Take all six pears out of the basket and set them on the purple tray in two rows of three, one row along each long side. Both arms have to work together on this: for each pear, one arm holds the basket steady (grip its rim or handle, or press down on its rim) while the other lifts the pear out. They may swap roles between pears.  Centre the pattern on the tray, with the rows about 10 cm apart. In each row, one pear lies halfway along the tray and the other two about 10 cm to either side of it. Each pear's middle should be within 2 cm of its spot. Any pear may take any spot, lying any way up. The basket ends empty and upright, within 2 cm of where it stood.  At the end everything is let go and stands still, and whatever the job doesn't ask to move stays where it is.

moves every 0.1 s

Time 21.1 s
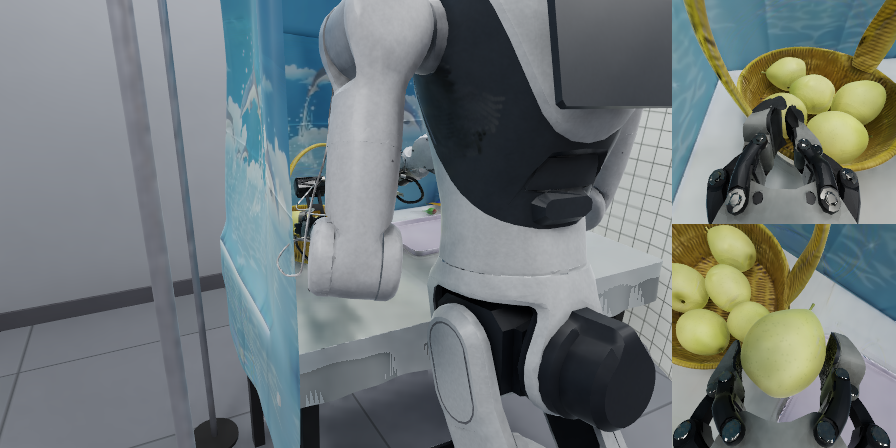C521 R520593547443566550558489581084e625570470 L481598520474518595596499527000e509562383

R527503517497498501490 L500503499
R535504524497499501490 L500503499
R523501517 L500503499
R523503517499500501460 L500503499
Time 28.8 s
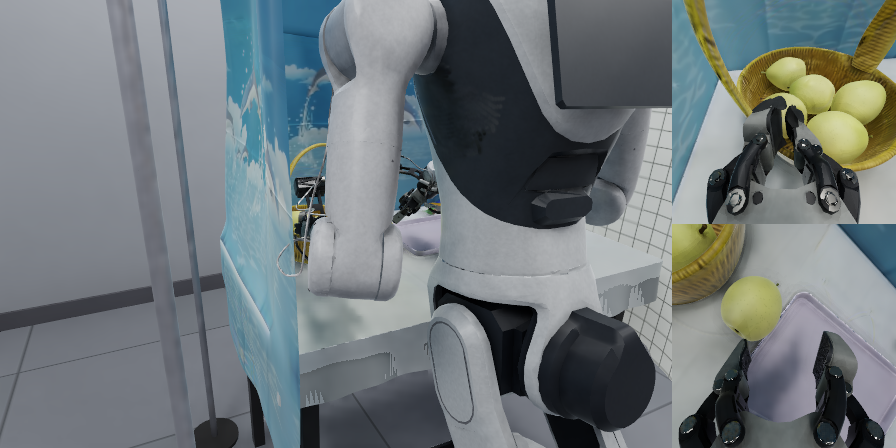C521 R540610552452576543550484585076e637569474 L481598520474518595596499527000e509562383

R492501482498508505511 L500503499
R493500486499508505509 L500503499
R494499488499511506508 L500503499
R493500485498508505505 L500503499
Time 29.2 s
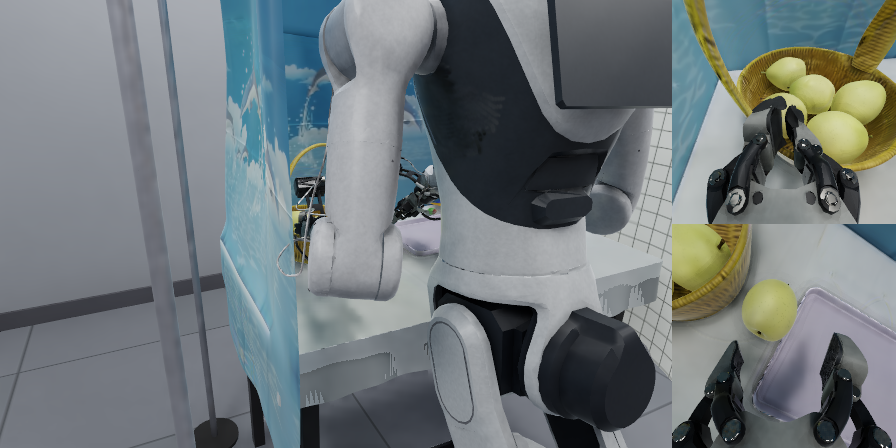C521 R538609547452574548562490578088e635570466 L481598520474518595596499527000e509562383

R495501489499509505505 L500503499
R495500492499510505500 L500503499
R495501490498509505500 L500503499
R496500494499506503500 L500503499
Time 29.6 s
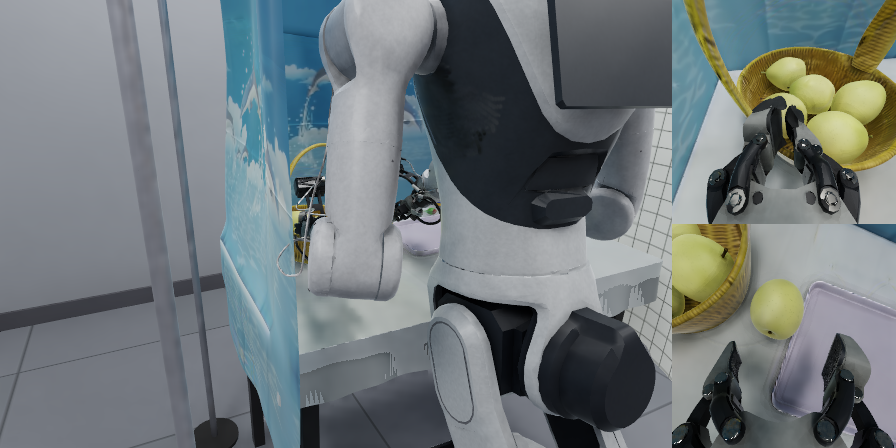C521 R537609545454572553572495569092e632571460 L481598520474518595596499527000e509562383

R497501494499508504500 L500503499
R497501494498512506500 L500503499
R496503492498511506500 L500503499
R497502494499508504500 L500503499
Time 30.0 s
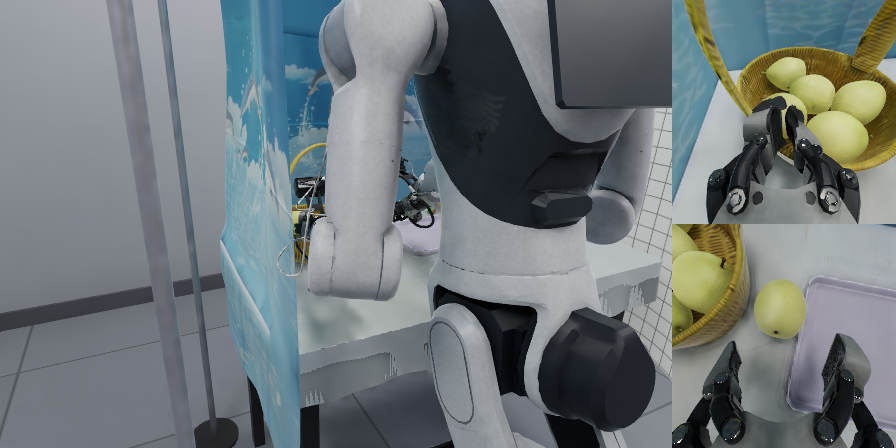C521 R537609544457569558581501558092e629571454 L481598520474518595596499527000e509562383

R499502496499504502500 L500503499
R499501498 L500503499
L500503499
L500503499
L500503499
L500503499
L500503499
L500503499
R497504505501496498500 L500503499
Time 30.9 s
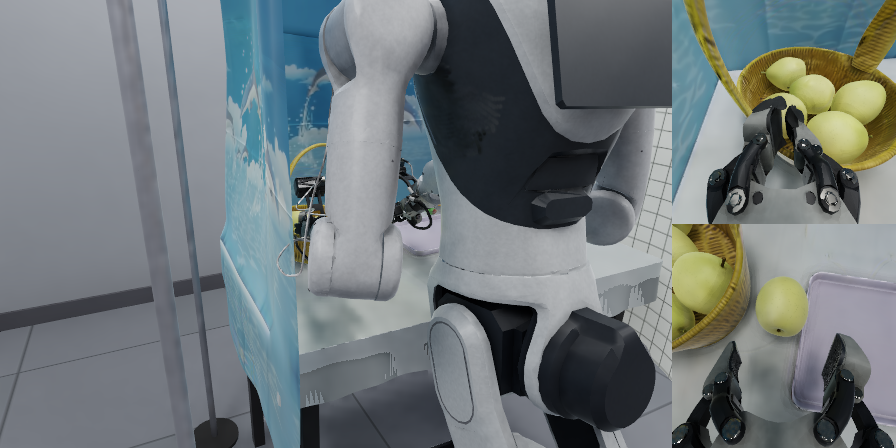C521 R536610543458569558582502557092e628571454 L481598520474518595596499527000e509562383

R493508510502492496500 L500503499
R492510517503488494500 L500503499
R490512519504487493500 L500503499
R491512519504490494500 L500503499
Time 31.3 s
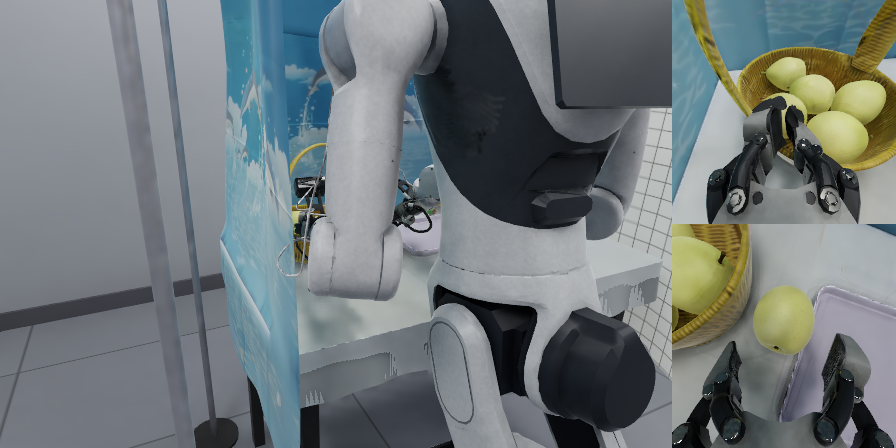C521 R532615548454571554572494569092e628571462 L481598520474518595596499527000e509562383

R491512515502493496500 L500503499
R493508511501496498500 L500503499
R494506509 L500503499
R494506507 L500503499
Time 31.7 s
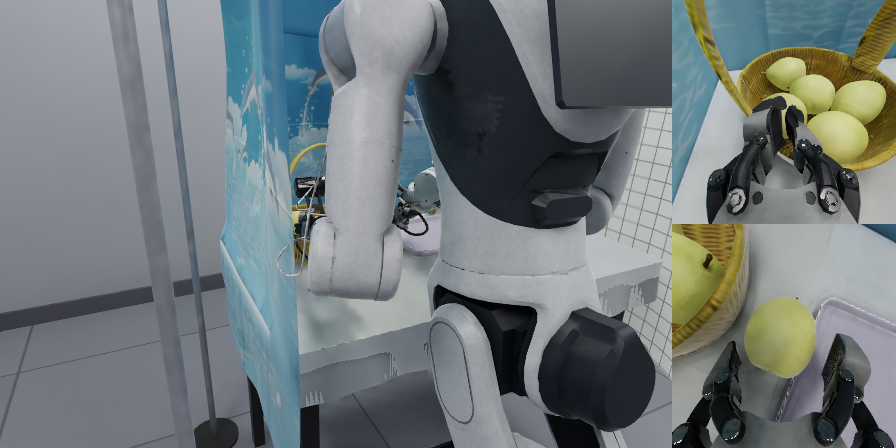C521 R530619552454571553569491572092e626571466 L481598520474518595596499527000e509562383

R494505506501498500500 L500503499
R496502503 L500503499
R497502503 L500503499
R496504504 L500503499
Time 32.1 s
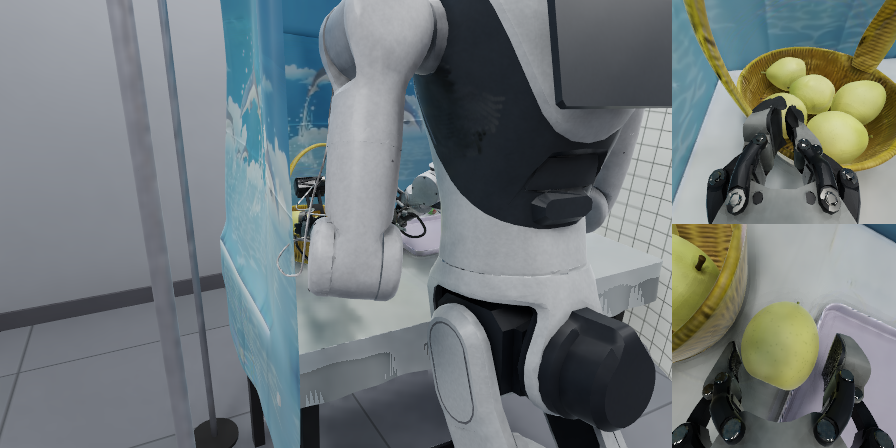C521 R528621553453571552568491573092e624571468 L481598520474518595596499527000e509562383

R496504504 L500503499
R496502503 L500503499
R496500501500500500460 L500503499
R496499499500500500460 L500503499
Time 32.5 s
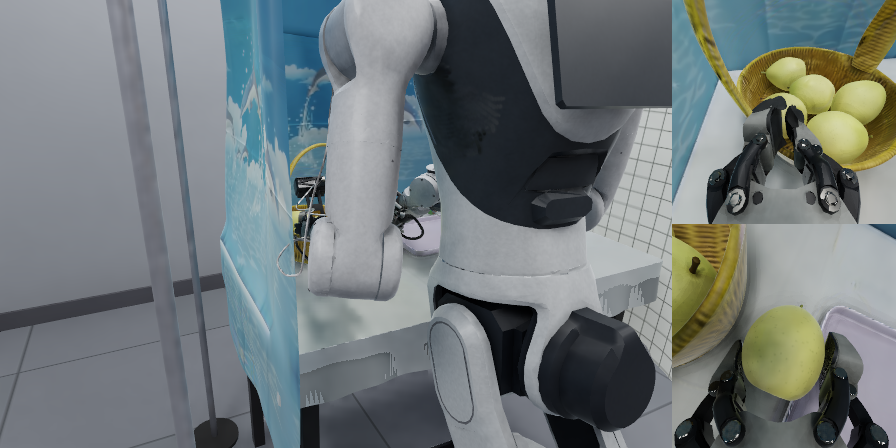C521 R527622554453571552568491573080e623570468 L481598520474518595596499527000e509562383

R498499500500500500460 L500503499
R499499500500500500460 L500503499
R499499500500500500460 L500503499
R499499500500499500460 L500503499
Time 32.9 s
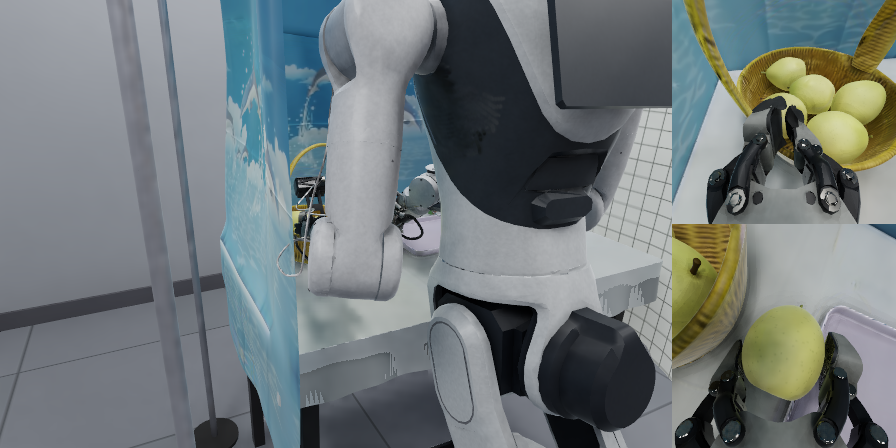C521 R527622554453571552568491573080e623570468 L481598520474518595596499527000e509562383

L500503499
L500503499
L500503499
L500503499
L500503499
L500503499
R499501501 L500503499
R499502501 L500503499
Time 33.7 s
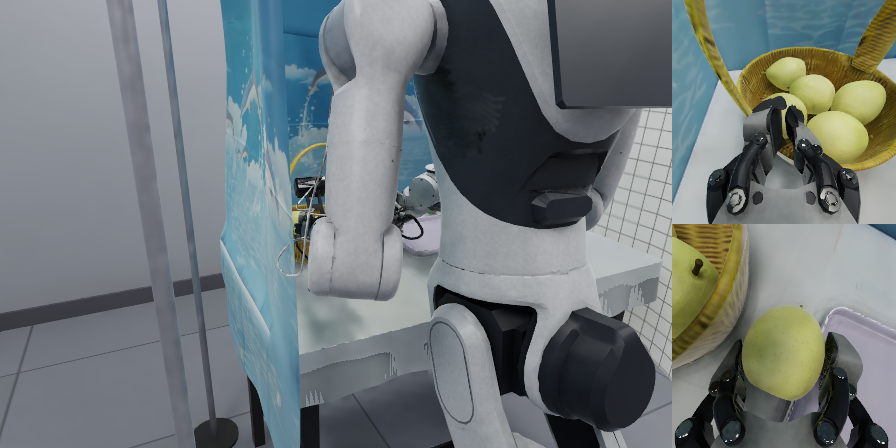C521 R527622554453571552567491573080e623570469 L481598520474518595596499527000e509562383

R500504500 L500503499
R500505499 L500503499
R501505499 L500503499
R501505498 L500503499
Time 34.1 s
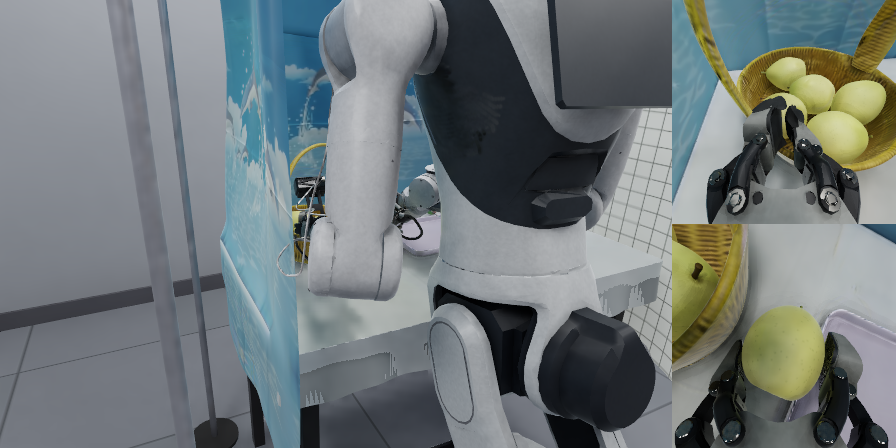C521 R526622554452571552567491573080e623570469 L481598520474518595596499527000e509562383

R501505498 L500503499
R501505498 L500503499
R501505498 L500503499
R501505498 L500503499
R501505498 L500503499
R502505498 L500503499
R502497498 L500503499
R503489498 L500503499
R504479500 L500503499
R504474502 L500503499
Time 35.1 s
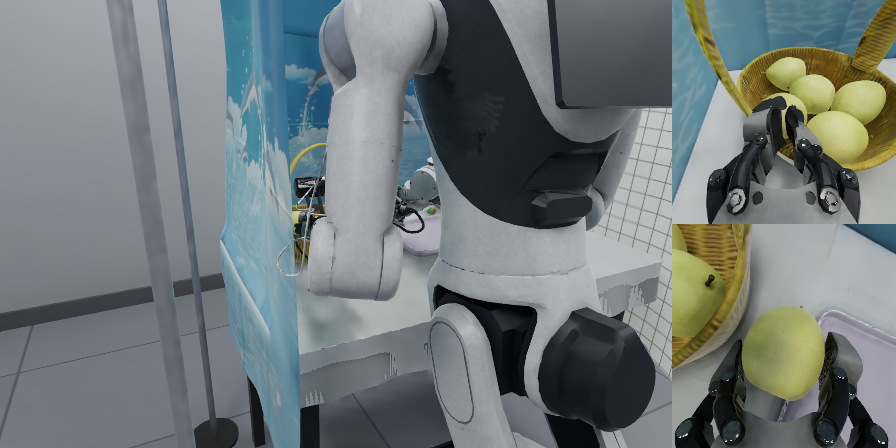C521 R527617554453572552567491574080e624570469 L481598520474518595596499527000e509562383

R512475507 L500503499
R519479511500498500490 L500503499
R528488517501497500490 L500503499
R531495520501497500490 L500503499
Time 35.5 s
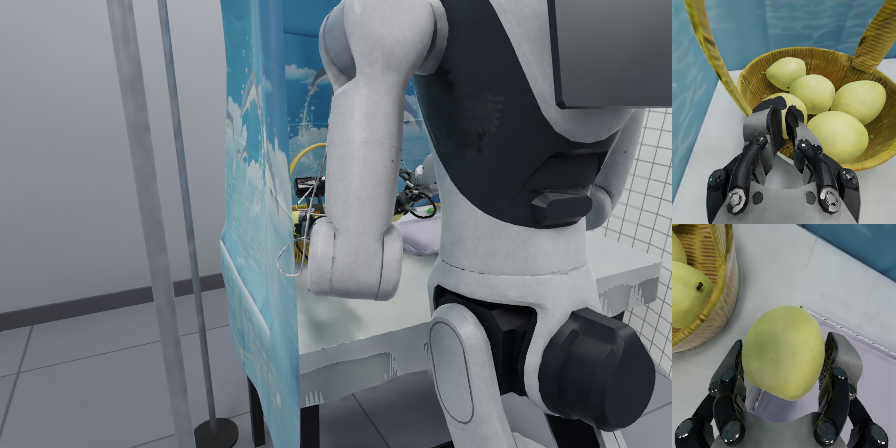C521 R535610558451571550564491576080e630570472 L481598520474518595596499527000e509562383

R526500516 L500503499
R526499516500498500490 L500503499
R528499516500496500490 L500503499
R528499518 L500503499
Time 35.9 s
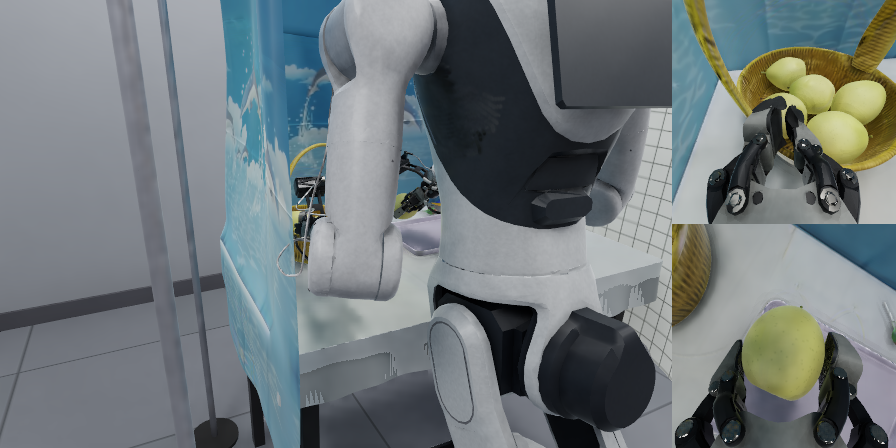C521 R546609565449572548561491579080e637568474 L481598520474518595596499527000e509562383

R526499516501498500490 L500503499
R528500517500496501490 L500503499
R528501517 L500503499
R528500517500498499490 L500503499
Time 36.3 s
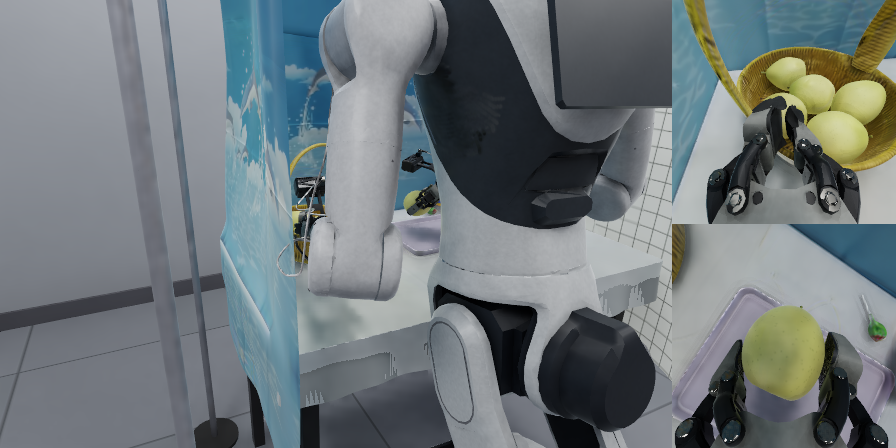C521 R555609570447572545557491582080e643566477 L481598520474518595596499527000e509562383

R527499517500496500490 L500503499
R523499516 L500503499
R515506511501500500490 L500503499
R511512507500498501490 L500503499
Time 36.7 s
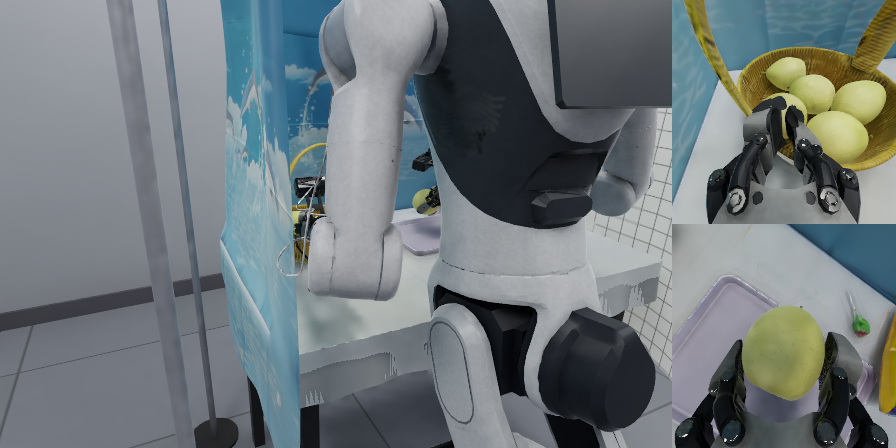C521 R562611575445571543554491584080e647565479 L481598520474518595596499527000e509562383

R511511506 L500503499
R506510504 L500503499
R500510502 L500503499
R500512500 L500503499
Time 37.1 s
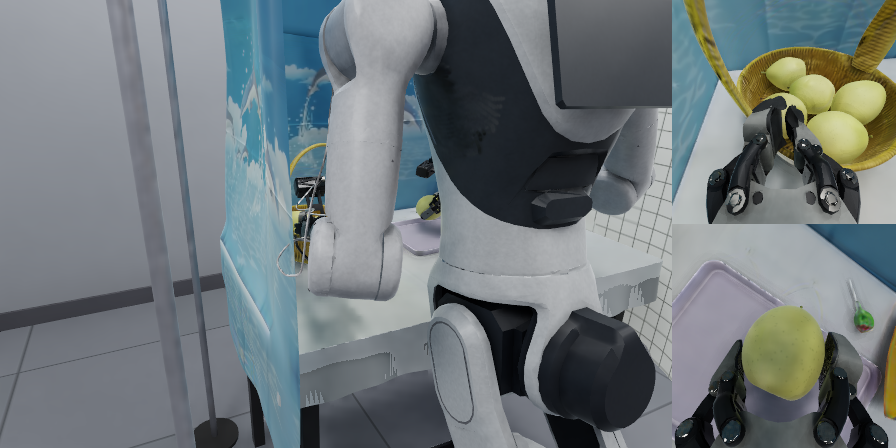C521 R565615576445572543554491584080e648564480 L481598520474518595596499527000e509562383

R499509500 L500503499
R499508500 L500503499
R499507500 L500503499
R499507500 L500503499
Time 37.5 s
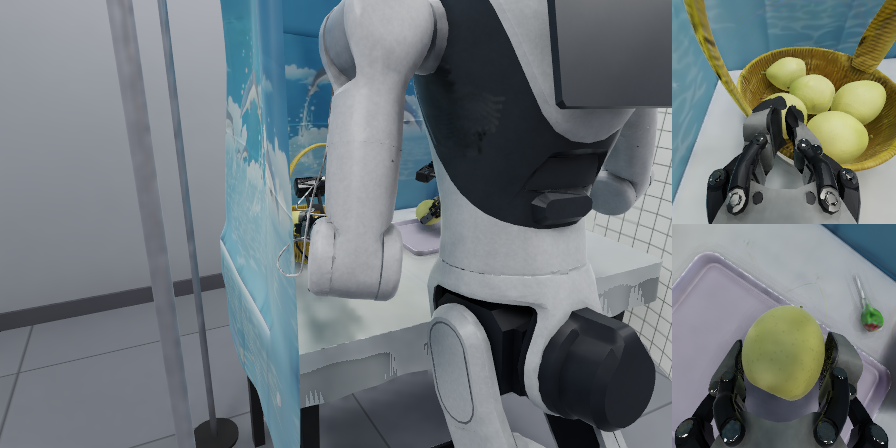C521 R565619576445572543554491584080e647564480 L481598520474518595596499527000e509562383

R499507500 L500503499
R499505500 L500503499
R499502500501500500524 L500503499
R499500500501500500524 L500503499
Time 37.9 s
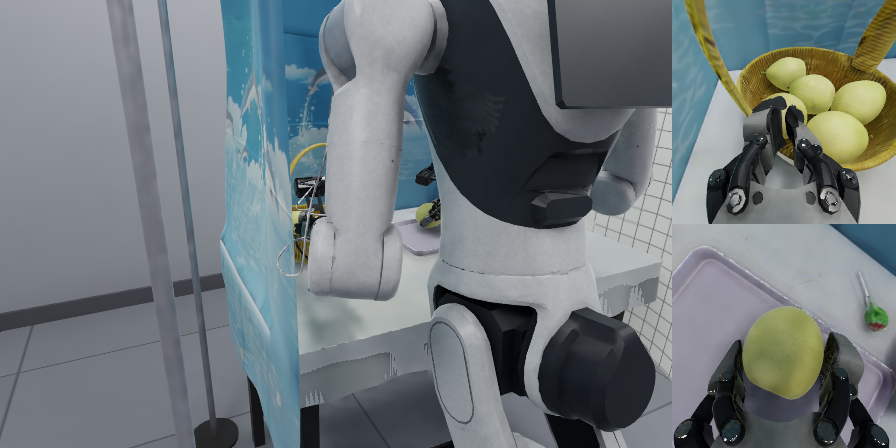C521 R565620576445571543553491584090e647564480 L481598520474518595596499527000e509562383

R499500500500501500521 L500503499
R499501499499501500505 L500503499
R499501499 L500503499
L500503499
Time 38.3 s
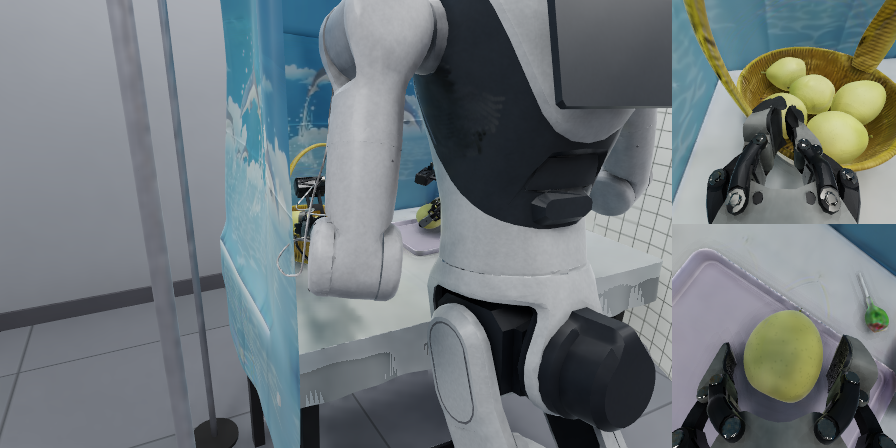C521 R564620576445571543554491584102e647564479 L481598520474518595596499527000e509562383

L500503499
L500503499
L500503499
L500503499
L500503499
L500503499
L500503499
L500503499
L500503499
R505487495 L500503499
R510473490 L500503499
R512465486501499499500 L500503499
R511464483501498498500 L500503499
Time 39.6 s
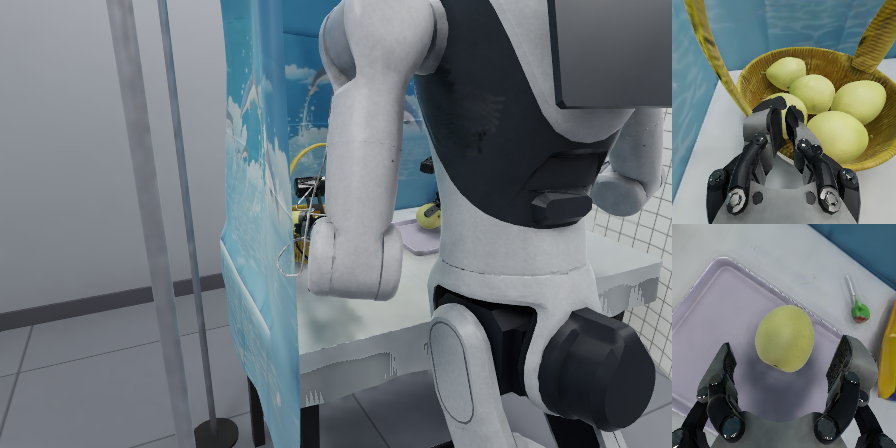C521 R568610572445572543554491584102e651564477 L481598520474518595596499527000e509562383

R499475480501495495500 L500503499
R490487479501493492500 L500503499
R479495475500491489495 L500503499
R474496476500490487495 L500503499
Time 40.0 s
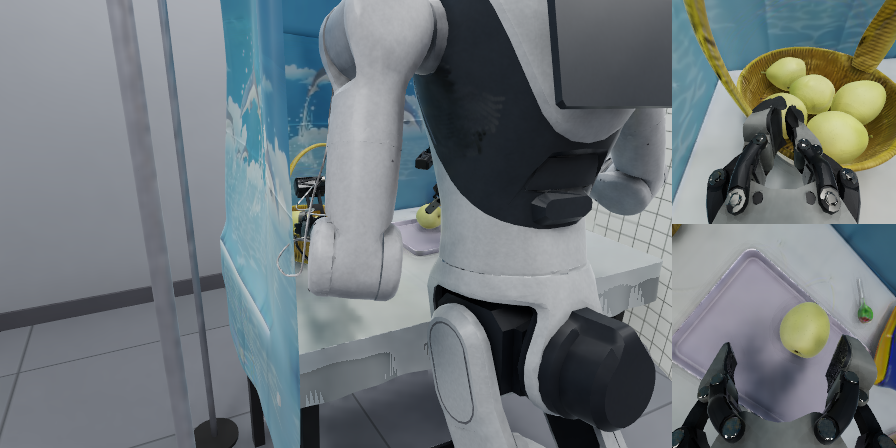C521 R564606562452579537544485589100e652563478 L481598520474518595596499527000e509562383

R479496484501492492500 L500503499
R479497484501492492500 L500503499
R478500478500490488500 L500503499
R478497482500492492500 L500503499
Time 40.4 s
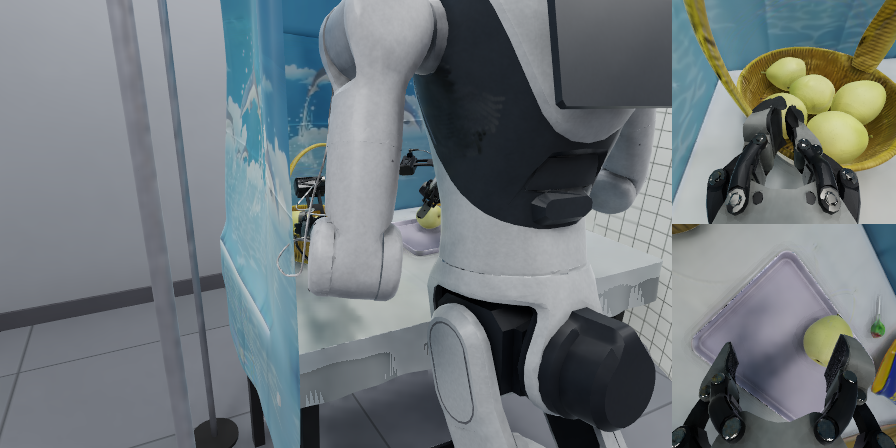C521 R556606554460586532531480593098e646564482 L481598520474518595596499527000e509562383

R479497484501492492493 L500503499
R476498480500490489493 L500503499
R478498484500492492500 L500503499
R476497488500492493500e482495518 L500503499
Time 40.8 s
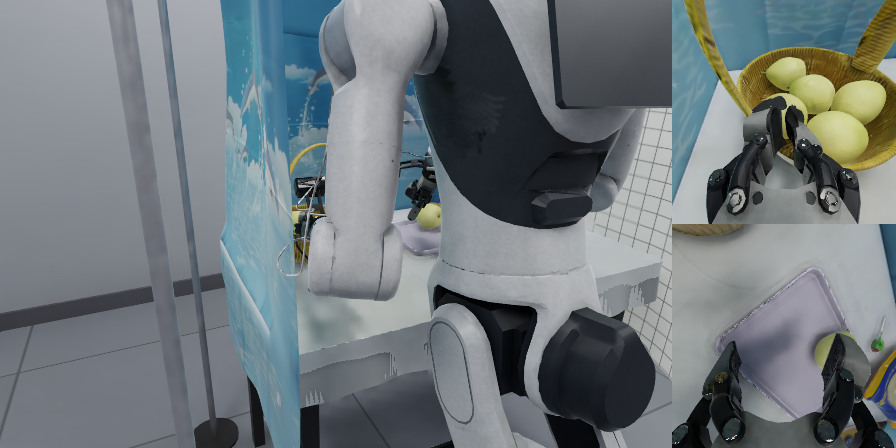C521 R548606547468590528518477596092e638564487 L481598520474518595596499527000e509562383

R473499485500490489500e475493523 L500503499
R474497488500492492500 L500503499
R472497490499492493500 L500503499
R469498491499491490500 L500503499
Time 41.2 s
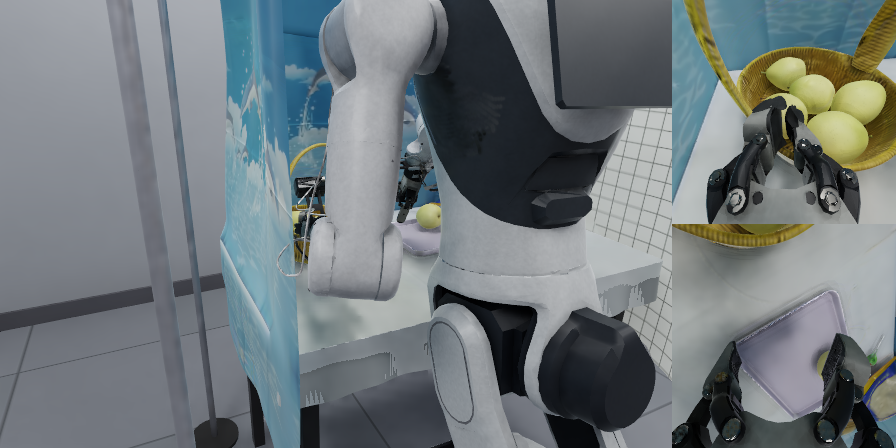C521 R538607541477595522503478597092e627561494 L481598520474518595596499527000e509562383

R467496491499491492500e476473540 L500503499
R470495498501491492495 L500503499
R468496500500491491495 L500503499
R464496497499490491500e458467525 L500503499
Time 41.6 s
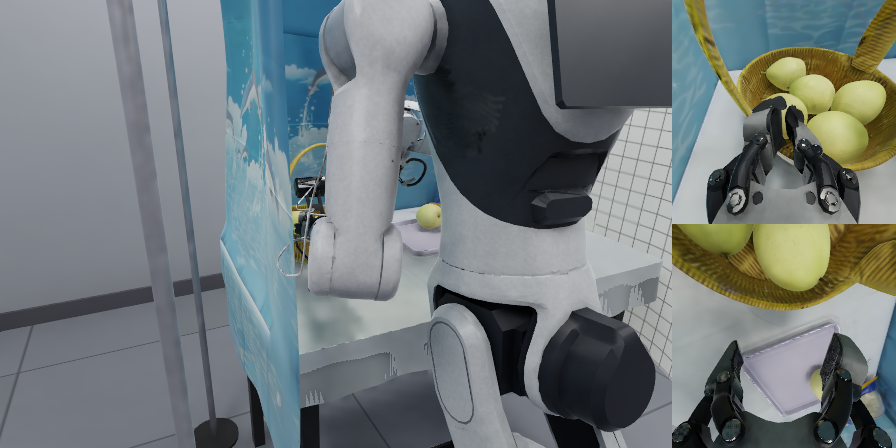C521 R525606537486597517488481597088e614550507 L481598520474518595596499527000e509562383

R467495501500492492500 L500503499
R471496503500493494500 L500503499
R476497501499494495500 L500503499
R481498500499496496500e476476507 L500503499
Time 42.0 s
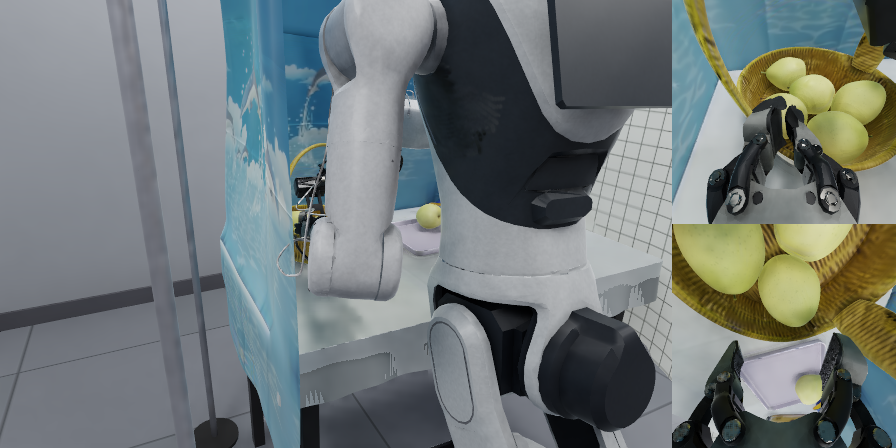C521 R514605537492599514478484596088e600542509 L481598520474518595596499527000e509562383

R484499500499497497500e481476509 L500503499
R493498505502498498500 L500503499
R494499502501498499500 L500503499
R493500500500498498500 L500503499
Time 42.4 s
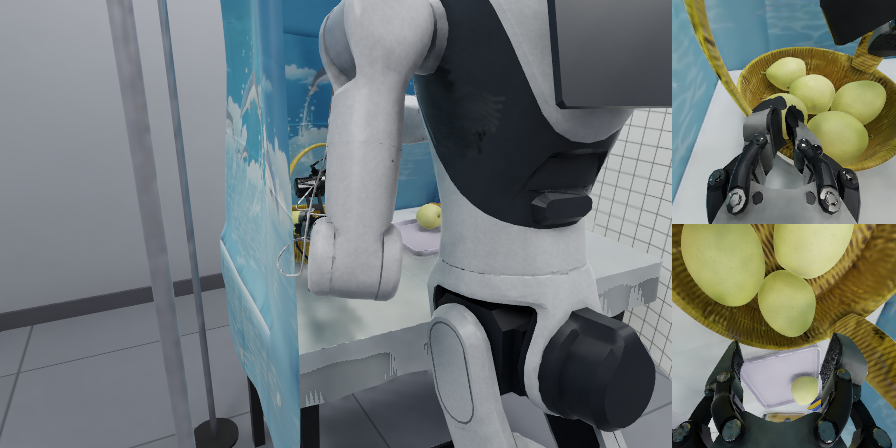C521 R511605537495599514475485596088e595536511 L481598520474518595596499527000e509562383

R491499500499498498500e488483504 L500503499
R492499500499498499500e490482505 L500503499
R494498505502498498500 L500503499
R493500501 L500503499
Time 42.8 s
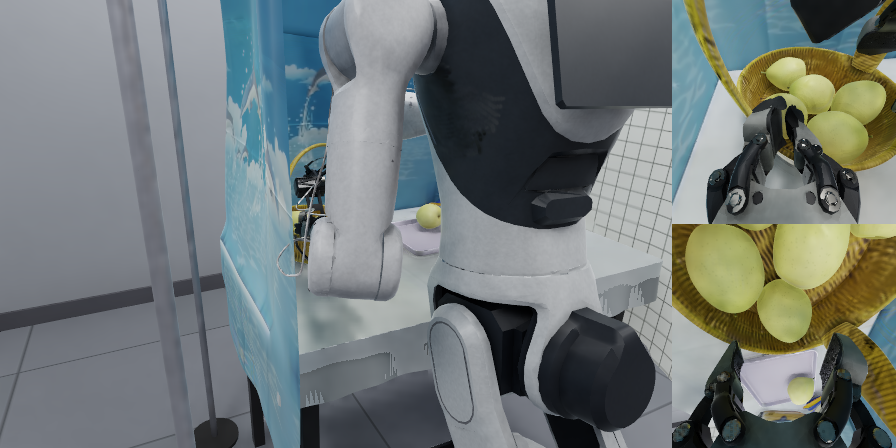C521 R508604537497599514472486595088e590530512 L481598520474518595596499527000e509562383

R494500499500498499500 L500503499
R498500501e496491503 L500503499
Re499492504 L500503499
R501499503 L500503499
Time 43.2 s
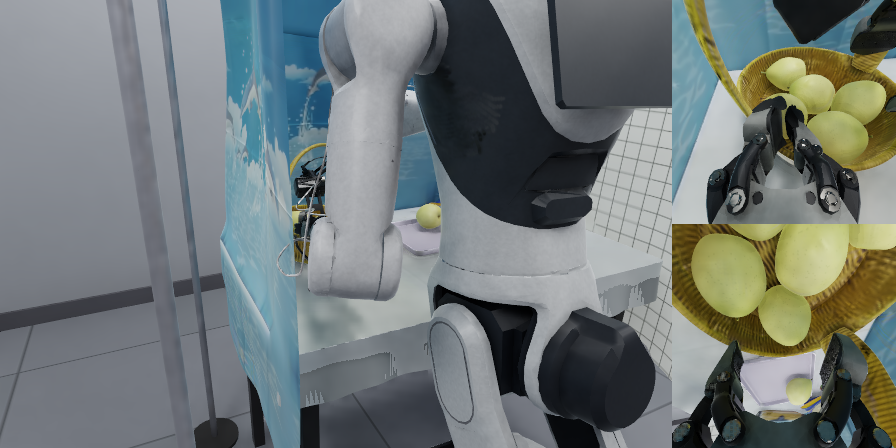C521 R506604537497599513471486595088e588528512 L481598520474518595596499527000e509562383

L500503499
L500503499
L500503499
L500503499
L500503499
L500503499
L500503499
R500514502499500501500 L500503499
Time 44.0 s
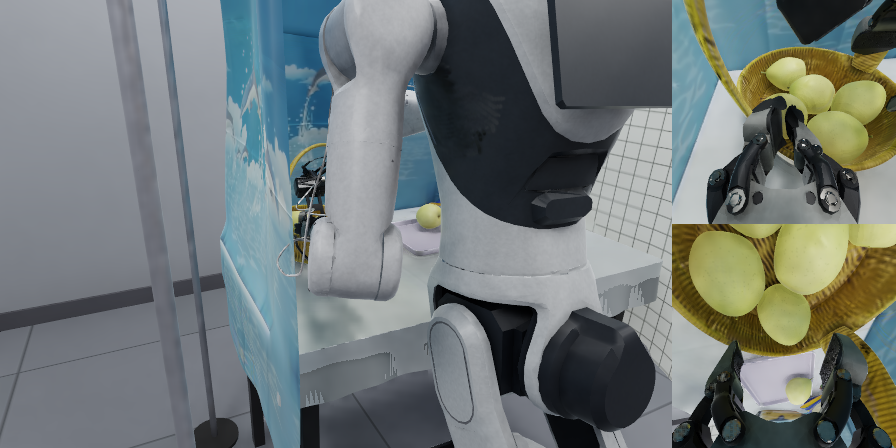C521 R506605537496599513471486595088e588528512 L481598520474518595596499527000e509562383

R500526505499501502500 L500503499
R502522503 L500503499
R501518501500500500495 L500503499
R498518501500499501495 L500503499
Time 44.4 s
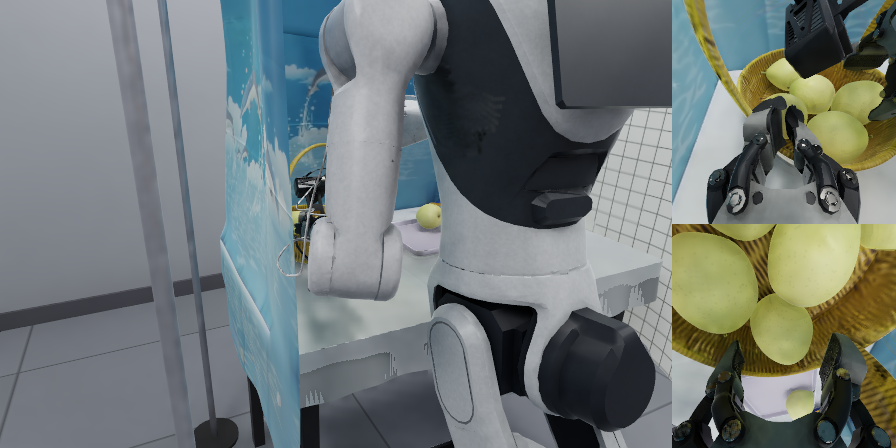C521 R506613539495599513472486595085e588530510 L481598520474518595596499527000e509562383

R501519501 L500503499
R500515501 L500503499
R500512501 L500503499
R500510500 L500503499
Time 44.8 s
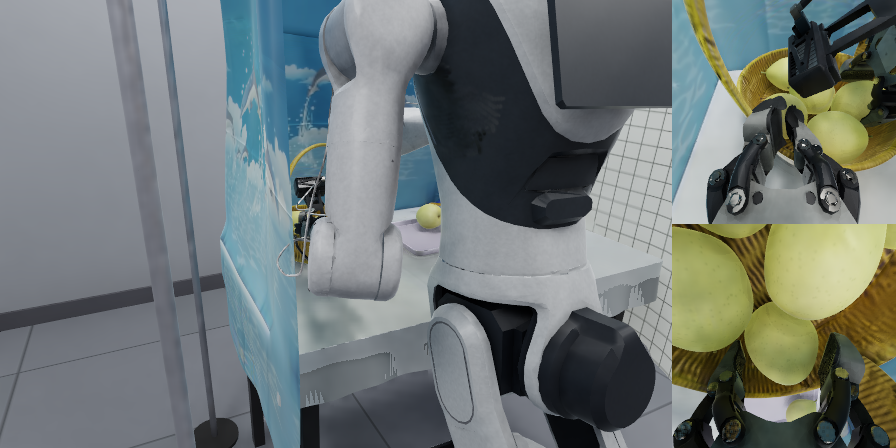C521 R506619540494599513472486595083e586532508 L481598520474518595596499527000e509562383

R500508500 L500503499
R499507500 L500503499
R499507500 L500503499
R499508500 L500503499
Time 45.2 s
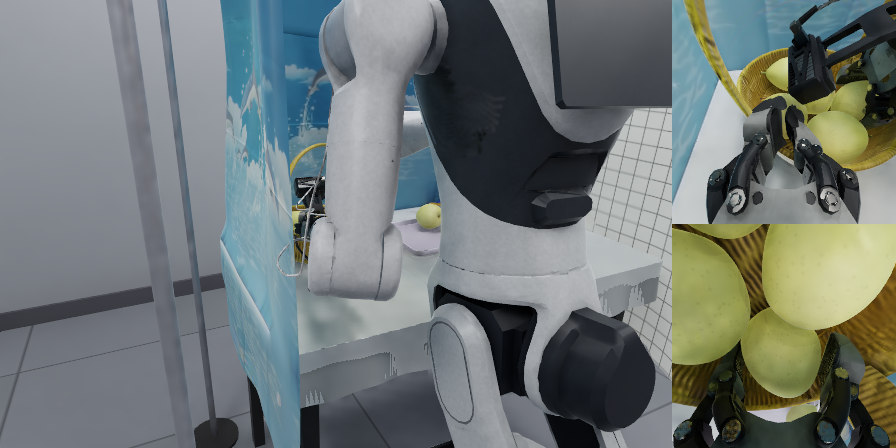C521 R506622540494599513472486595083e584532506 L481598520474518595596499527000e509562383

R500507500 L500503499
R500504500500500500460 L500503499
R500502499500500500460 L500503499
R500501500500500500460 L500503499
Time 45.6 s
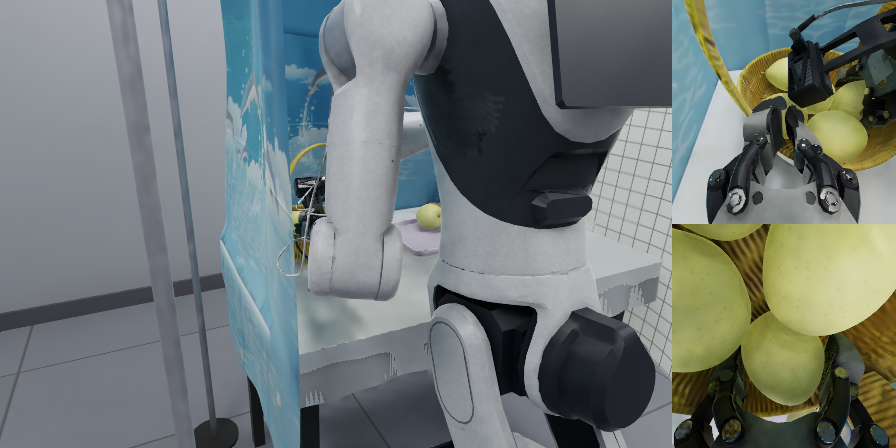C521 R506623540494599512472486595082e584532506 L481598520474518595596499527000e509562383

R500501500500500500460 L500503499
R500501500500500500460 L500503499
L500503499
L500503499
L500503499
L500503499
L500503499
L500503499
L500503499
L500503499
R500491498500497501490 L500503499
R500482496500494502490 L500503499
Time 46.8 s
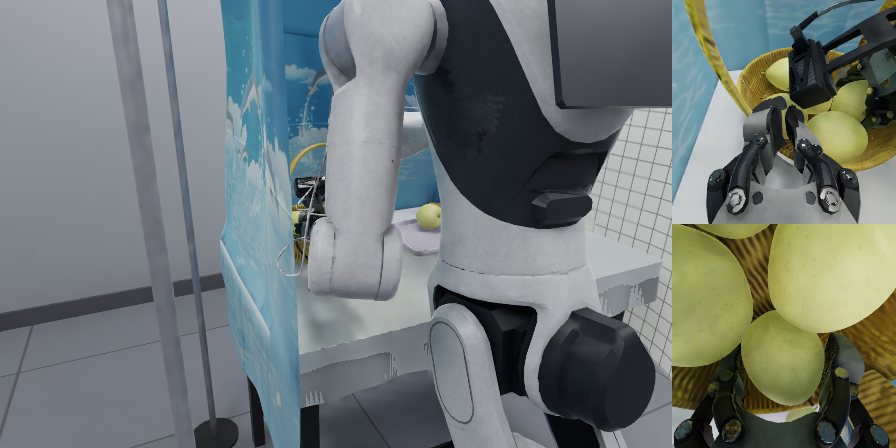C521 R506621539493599512469487594082e586532507 L481598520474518595596499527000e509562383

R498471495500491503490 L500503499
R497464494500488504490 L500503499
R498460494500487505490 L500503499
R502459496500488505490 L500503499
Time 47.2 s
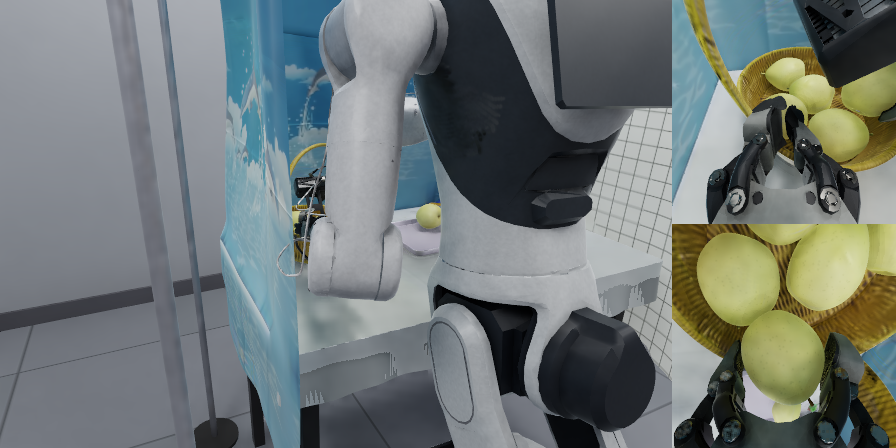C521 R506608535487599509455486588082e596530515 L481598520474518595596499527000e509562383

R515461498499490506490 L500503499
R526462498498492507490 L500503499
R534473502497497506490 L500503499
R533481502497500505490 L500503499
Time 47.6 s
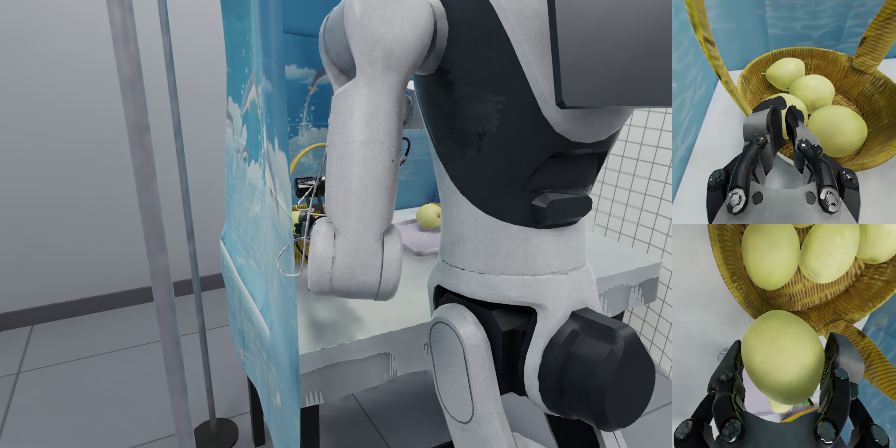C521 R517596534478597504449485585082e613528522 L481598520474518595596499527000e509562383

R534486502496501505490e545490510 L500503499
R522491501498501503490e529489508 L500503499
R523491506499501502490 L500503499
R528490502497501504490 L500503499
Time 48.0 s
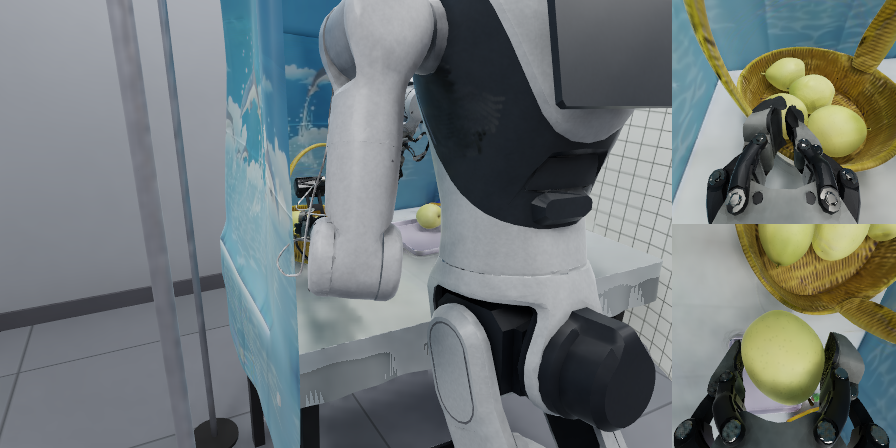C521 R528592534473596499451487586082e626526524 L481598520474518595596499527000e509562383

R535489506496503504490 L500503499
R522493503497501503490 L500503499
R521495506498503502490 L500503499
R528496508497505502490 L500503499
